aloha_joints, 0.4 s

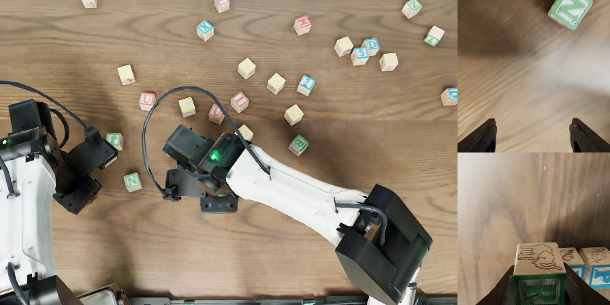R joints 53 113 85 -57 0 -36, 232 63 66, 4 5 -100, 100 0 4, 28. L joints 18 81 58 -64 4 59, 230 316 109, 6 -4 -100, -65 -76 -1, 51. Camera 35 63 900, 32 -3 -95, -1 -100 3
[0.318, 1.421, 1.008, -1.119, 0.064, 1.034, 0.50, 0.933, 1.980, 1.483, -0.998, 0.005, -0.629, 0.28]

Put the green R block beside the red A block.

[0.327, 1.414, 0.984, -1.117, 0.080, 1.035, 0.50, 0.943, 1.973, 1.480, -0.989, 0.004, -0.627, 0.14]
